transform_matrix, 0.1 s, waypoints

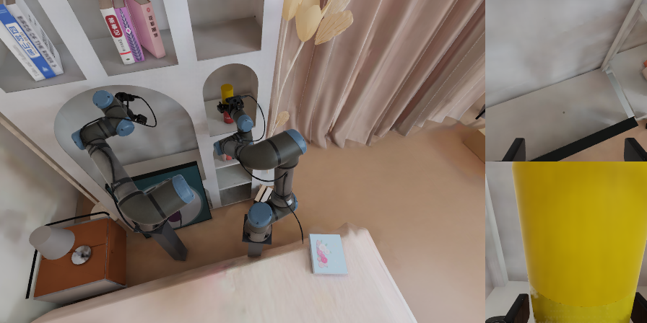R 635 -69 1169, 86 43 -26, 45 -89 0, 88. L 373 375 1215, 46 1 -89, 2 -100 0, 88. Camera -476 -264 2142, 57 5 -82, 9 -100 0
right matrix: 0.233 0.447 0.864 0.635 0.120 -0.895 0.431 -0.069 0.965 0.003 -0.262 1.169; gripper: 0.088
left matrix: 0.886 0.023 0.464 0.373 0.020 -1.000 0.011 0.375 0.464 -0.001 -0.886 1.215; gripper: 0.088

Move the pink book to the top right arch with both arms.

right matrix: 0.225 0.445 0.867 0.577 0.114 -0.896 0.430 -0.095 0.968 0.002 -0.252 1.189
